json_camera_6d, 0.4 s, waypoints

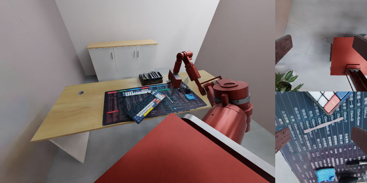R 291 -6 827, 1 77 64, -1 -64 77, 94. L -567 439 342, 2 77 64, 76 -42 49, 94. Base. Head -40 40. Camera 631, 0 -77 -64
{"right": {"position": [0.291, -0.006, 0.827], "rotation": [-1.000, 0.017, -0.003, -0.013, -0.641, 0.767], "gripper": 0.094}, "left": {"position": [-0.567, 0.439, 0.342], "rotation": [-0.645, -0.477, 0.597, 0.764, -0.421, 0.489], "gripper": 0.094}, "base": [0.000, 0.000, 0.000], "head": [-0.696, 0.697]}

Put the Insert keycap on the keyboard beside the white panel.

{"right": {"position": [0.292, -0.006, 0.827], "rotation": [-1.000, 0.017, -0.002, -0.013, -0.641, 0.767], "gripper": 0.094}, "left": {"position": [-0.567, 0.439, 0.342], "rotation": [-0.645, -0.478, 0.596, 0.764, -0.422, 0.488], "gripper": 0.094}, "base": [0.019, 0.007, 0.037], "head": [-0.695, 0.696]}
